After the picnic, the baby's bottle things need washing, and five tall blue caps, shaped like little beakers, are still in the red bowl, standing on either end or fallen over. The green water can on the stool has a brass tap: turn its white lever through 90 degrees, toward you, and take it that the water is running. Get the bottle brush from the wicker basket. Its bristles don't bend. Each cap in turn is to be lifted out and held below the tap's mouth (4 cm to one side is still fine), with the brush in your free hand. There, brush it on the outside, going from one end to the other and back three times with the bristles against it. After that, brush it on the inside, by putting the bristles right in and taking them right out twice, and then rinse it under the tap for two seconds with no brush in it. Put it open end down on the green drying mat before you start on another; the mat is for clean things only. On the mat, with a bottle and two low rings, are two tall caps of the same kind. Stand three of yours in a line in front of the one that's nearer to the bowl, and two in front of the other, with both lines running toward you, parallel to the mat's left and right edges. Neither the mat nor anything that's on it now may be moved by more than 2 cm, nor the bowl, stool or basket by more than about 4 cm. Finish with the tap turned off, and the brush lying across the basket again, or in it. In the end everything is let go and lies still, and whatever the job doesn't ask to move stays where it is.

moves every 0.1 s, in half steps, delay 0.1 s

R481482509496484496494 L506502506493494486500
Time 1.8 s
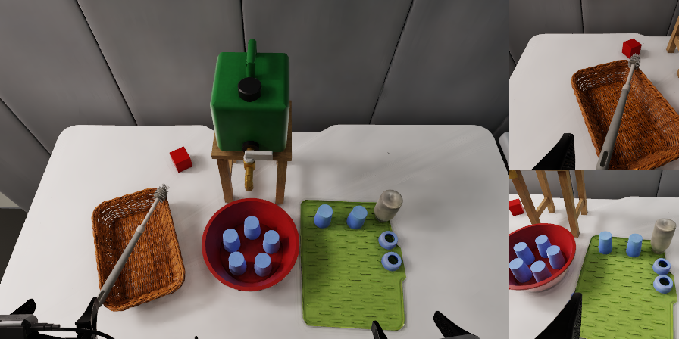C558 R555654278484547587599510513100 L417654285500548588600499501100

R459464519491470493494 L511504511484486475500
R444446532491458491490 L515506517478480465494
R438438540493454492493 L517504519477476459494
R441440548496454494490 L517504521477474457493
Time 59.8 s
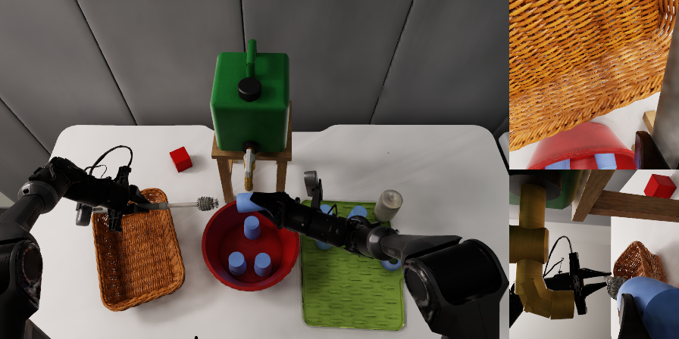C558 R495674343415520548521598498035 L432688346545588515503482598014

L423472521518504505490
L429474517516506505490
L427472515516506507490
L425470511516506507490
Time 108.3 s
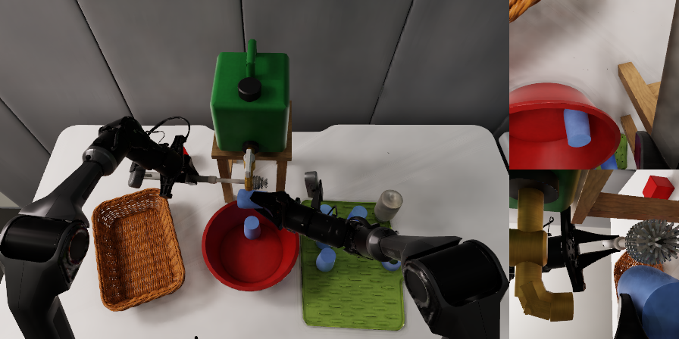C558 R495674343415520549521598496038 L459682362543590510517481597014

L475508492496504500490
L531496482
L563488476
L578482473
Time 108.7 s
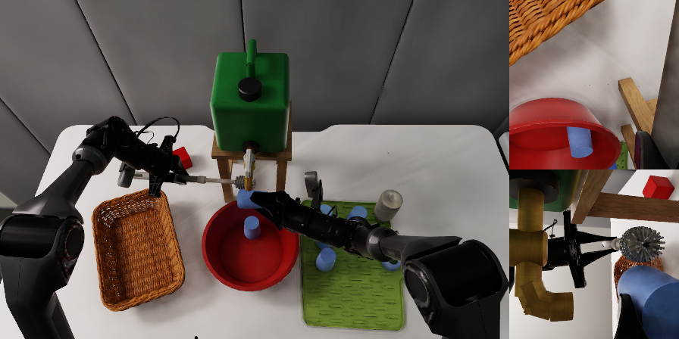C558 R495674343415520549521598496038 L456684362543590508518483597014

L576478473
L565478478
L535482488
L512486495
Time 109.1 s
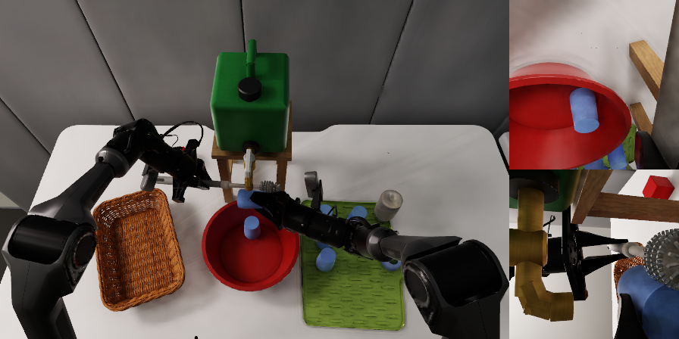C558 R495674343415520549521598496038 L469682358544590505519485597014

L468494506
L437502514
L427504517
L415508516
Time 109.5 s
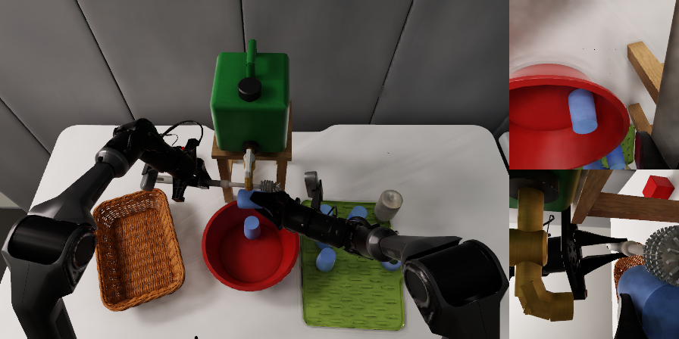C558 R495674343415520549521598496038 L466682359543590507518484597014

L415512512
L420516507
L477508491496504500490
L531496482496504500490
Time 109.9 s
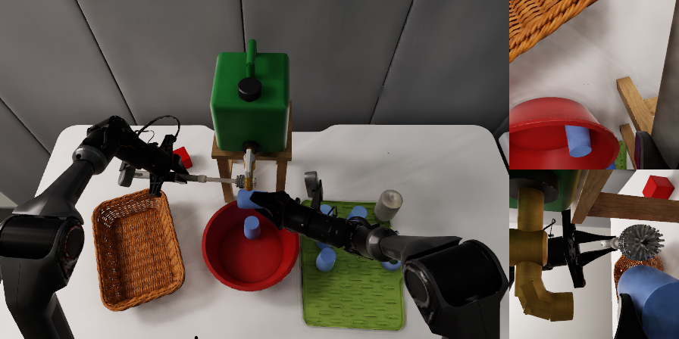C558 R495674343415520549521598496038 L454683363543590510517481597014

L564488474
L578482471
L576478473
L563478478
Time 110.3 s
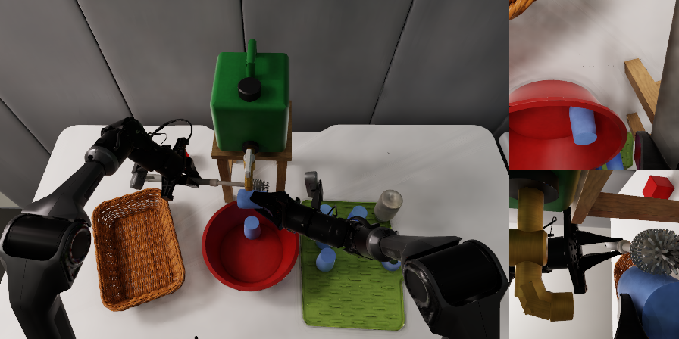C558 R495674343415520549521598496038 L463683360544590506519484597014

L535484488
L512488495
L468496506
L437502514
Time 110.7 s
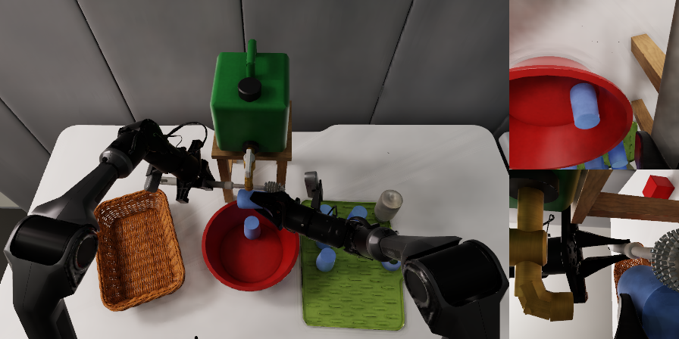C558 R495674343415520549521598496038 L470682357544590505519485597014

L427504517
L415508516
L415514512
L424516507
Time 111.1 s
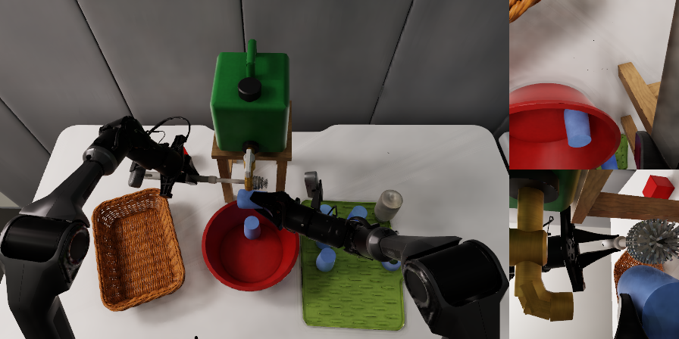C558 R495674343415520549521598496038 L459682362543590510517481597014

L436516500496500498490
L442514498496492498490
L444516478496494498490
L443522458494498498490
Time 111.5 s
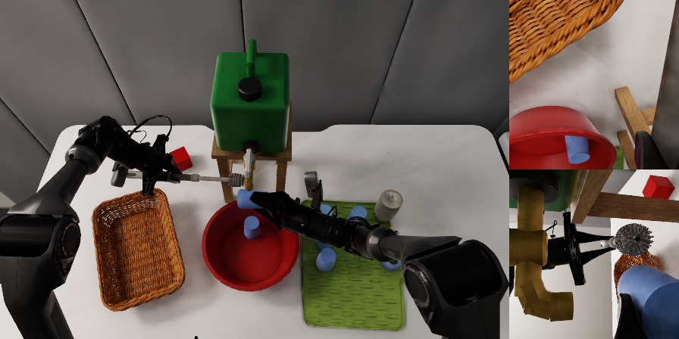C558 R495674343415520549521598496038 L449685363543590510515482597014

L456518447
L470508446
L513494459
L550484469
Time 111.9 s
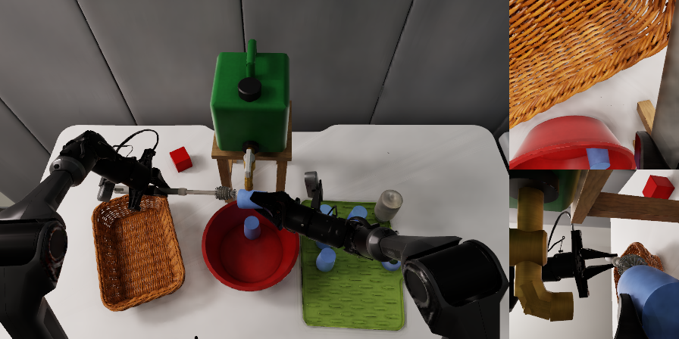C558 R495674343415520549521598496038 L442688356543590507514485598014

L561482480
L571480479
L573480479
L561482480
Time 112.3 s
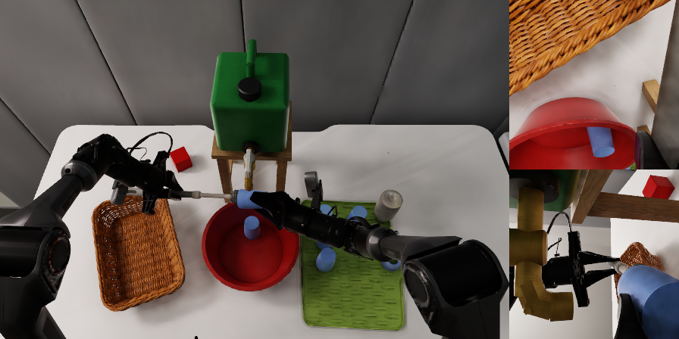C558 R495674343415520549521598496038 L451686353544589508515484598014

L505496490
L450508501
L430512507
L418516507
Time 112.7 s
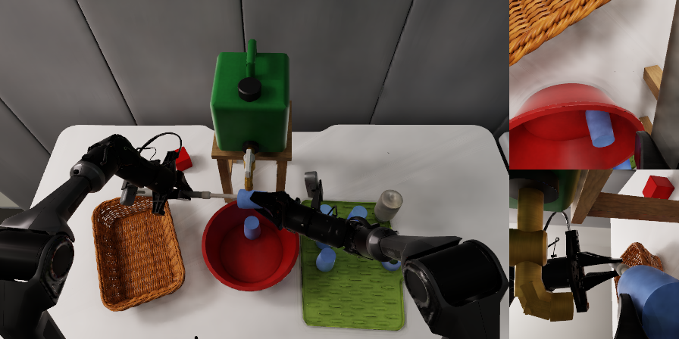C558 R495674343415520549521598496038 L455685353544589509515483597014

L416520505
L422518503
L480506493
L535492484
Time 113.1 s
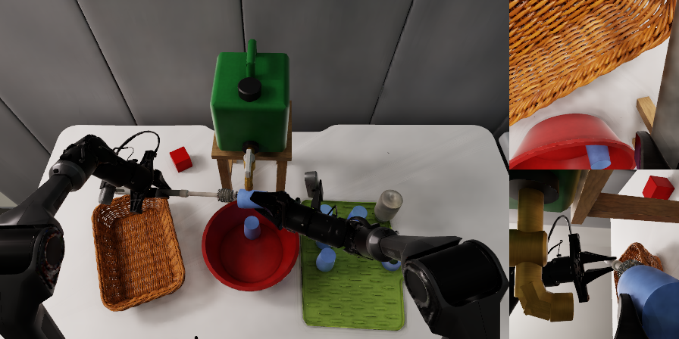C558 R496674343415520550521598496038 L443687355543590511513482598014

L563486480
L575482477
L577478477
L567482480
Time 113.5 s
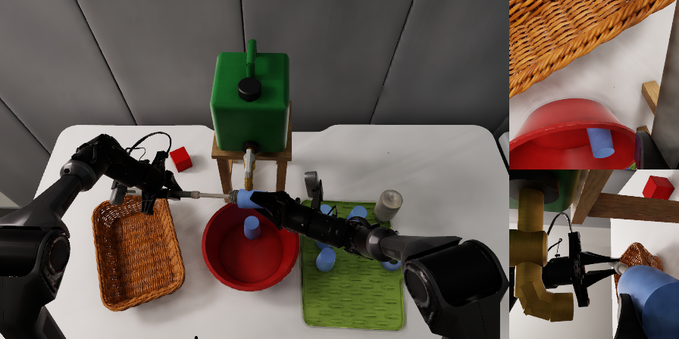C558 R496674343415520550521598496038 L452686353544589508515484598014

L509494489
L454506501
L430510505
L424514505
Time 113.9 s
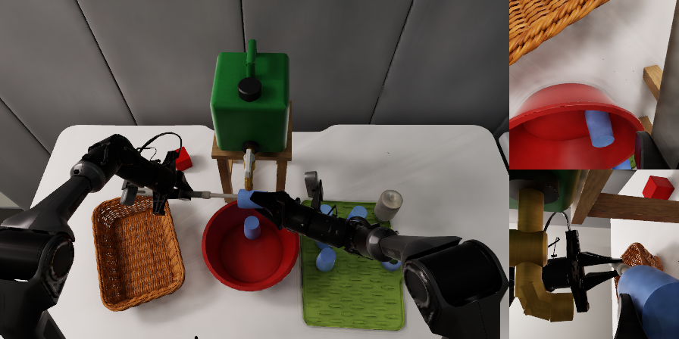C558 R496674343415520550521598496038 L455685353544589509515483597014

L434516502
L442516498
L454512497
L462508496
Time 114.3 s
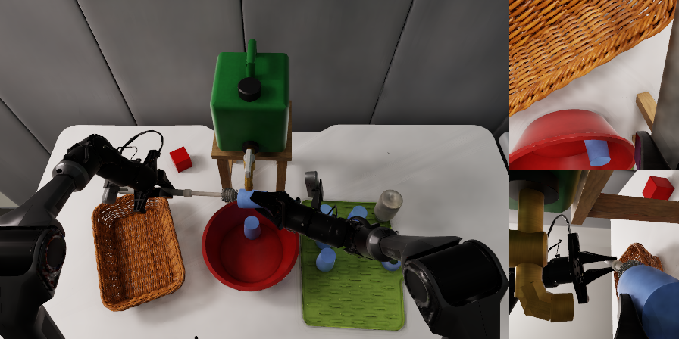C558 R496674343416520550521598496038 L446686355543590511514482597014

L478504493
L480504493
L482504493
L480504495
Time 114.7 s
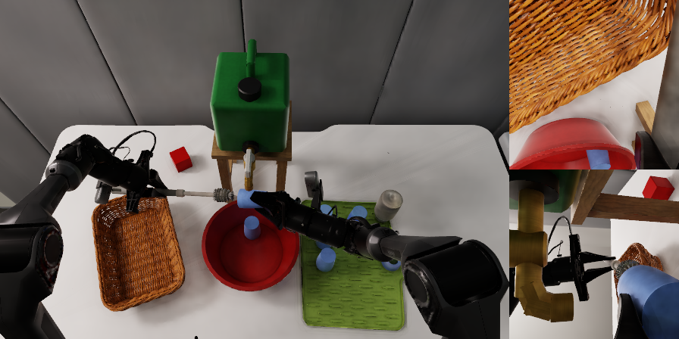C558 R496674343416520550521598496038 L441688356543590511514482597014

L480504495
L480504495
L482504493
L488502493
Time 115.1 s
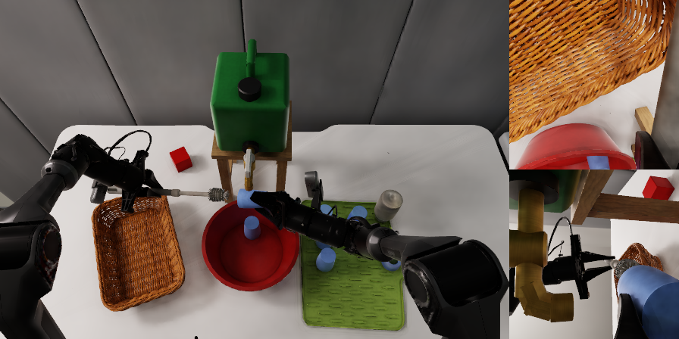C558 R496674343416520550521598496038 L438688356543590511514482597014

L491500491
L495498490
L497500490
L497500490
L497498492
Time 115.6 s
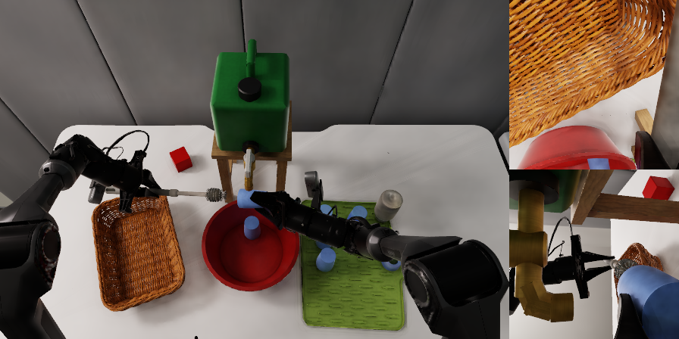C558 R496674343416520550521598496038 L437689356543590510514482597014

L497500492
L498500494
hold
hold
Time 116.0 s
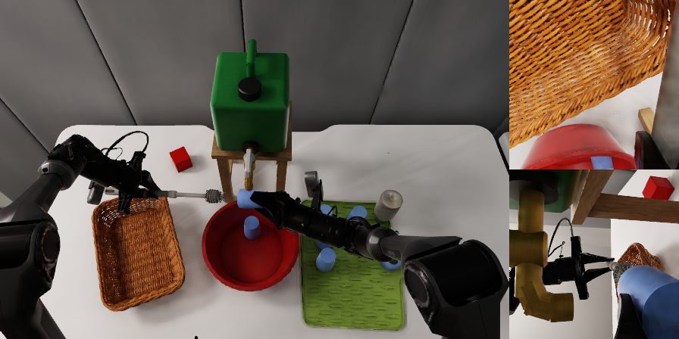C558 R496674343416520550521598496038 L437689355544590509514483598014

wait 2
L472492498506498502490
L442484496510494501490
L429480495512494501490
L423476491514494503490
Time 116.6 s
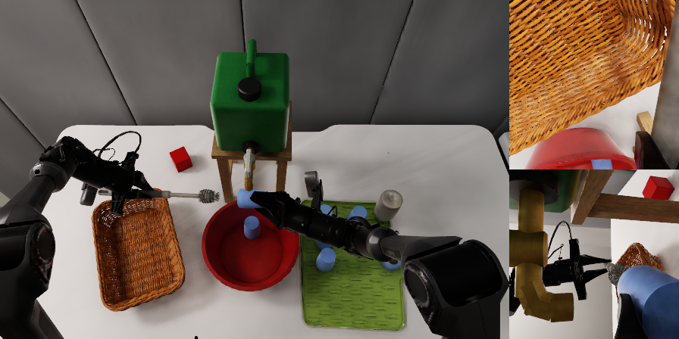C558 R496674343416520550521598496038 L431688355543589512513481597014

L423474487516494503490
L427476485516496503490
L425476481516494505490
L424474479516494505490
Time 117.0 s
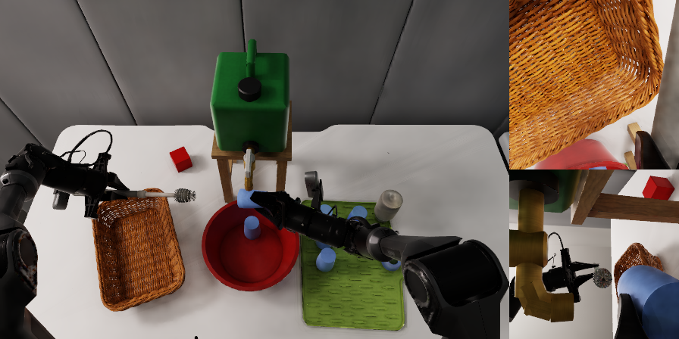C558 R496674343416520550521598496038 L418684353542589520510474596014

L428476479516494507490
L455482487512498505490
L482490493506500504490
L496494498
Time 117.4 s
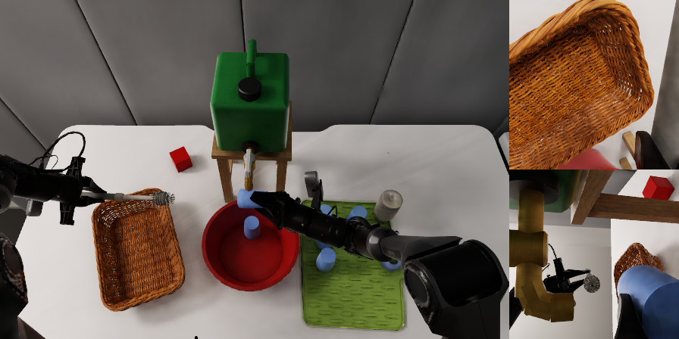C558 R496674343416520550521598496038 L408681350539588527507468594014

hold
L502496500
L502496500
R523508480497500488490
R544516461497498478490
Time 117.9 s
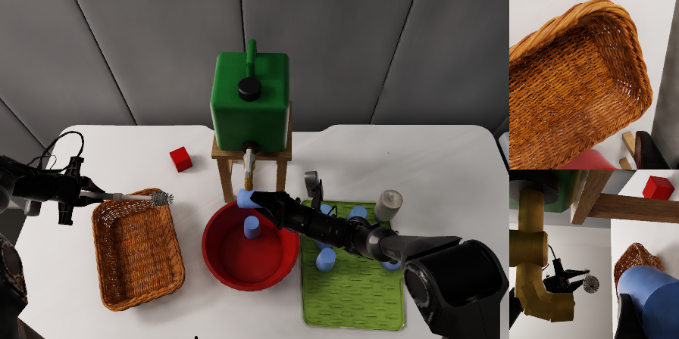C558 R496674343416520550521598496038 L408681350539588528508467594014

R561522450494496470490
R571524479502508466490
R577522509510520465490
R579518539516530467490
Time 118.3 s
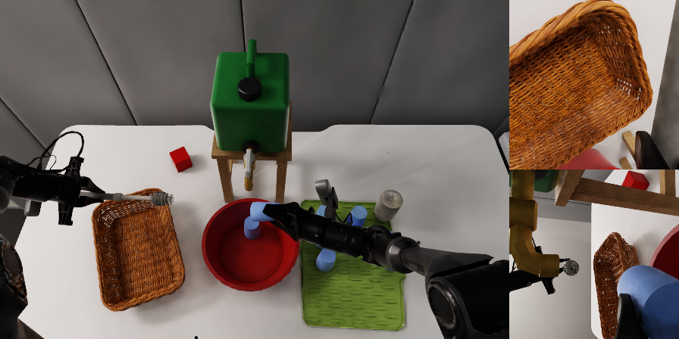C558 R504676336419532549535594497038 L408681350539588528508467594014

R582514553520534469490
R586512559520538467490
R590514556518538467490
R597516544514536463490
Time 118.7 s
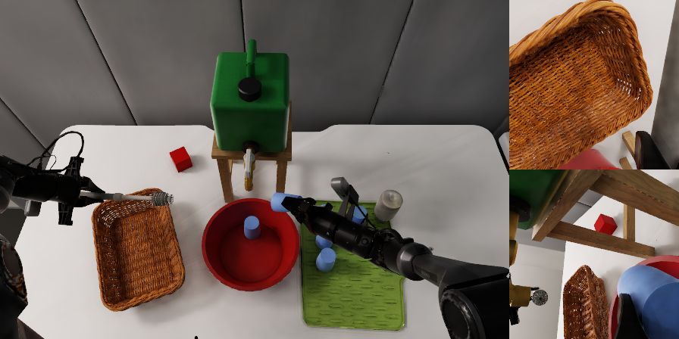C558 R516678343434538565551586501038 L408681350539588528508467594014

R602520531510534461490
R575516519504524472490
R575516509500522472490
R582518503498522468490
